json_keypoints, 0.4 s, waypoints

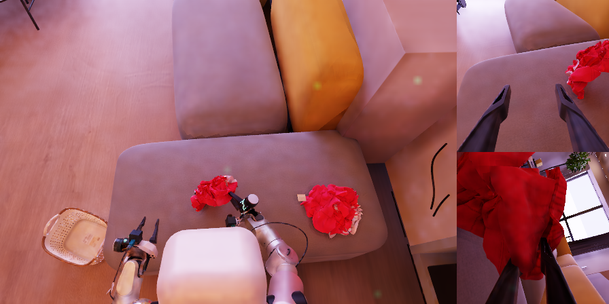R 371 -56 135, 75 66 2, 23 -29 93, 14. L 267 204 216, 95 -21 -24, -21 -98 0, 42. Camera 61 -43 1120, 44 -2 -90, -6 -100 0
{"right": {"points": [280.8, -134.4, 132.5, 367.5, -50.7, 119.0, 375.3, -60.6, 150.5]}, "left": {"points": [152.8, 228.2, 245.3, 260.1, 173.3, 216.3, 273.1, 233.8, 216.1]}}

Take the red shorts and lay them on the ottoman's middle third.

{"right": {"points": [248.8, -219.0, 117.4, 338.9, -144.9, 87.6, 344.1, -146.1, 106.8]}, "left": {"points": [152.7, 228.1, 245.9, 259.9, 172.8, 217.0, 273.2, 234.2, 216.9]}}
